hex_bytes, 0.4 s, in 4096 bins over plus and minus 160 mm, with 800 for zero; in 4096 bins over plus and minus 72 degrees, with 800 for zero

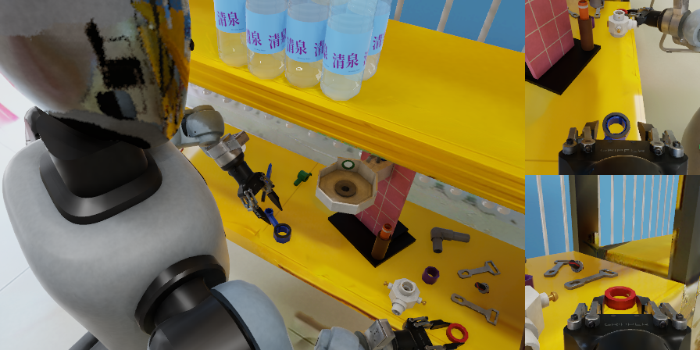R 439 916 391, 96 21 21, 22 -1 -98, 44. L 32 846 683, 59 70 -40, -55 -1 -84, 56. Camera 924, 0 71 70, 100 0 0

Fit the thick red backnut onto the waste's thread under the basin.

9787F67B1800800800AD180080080080080080075C
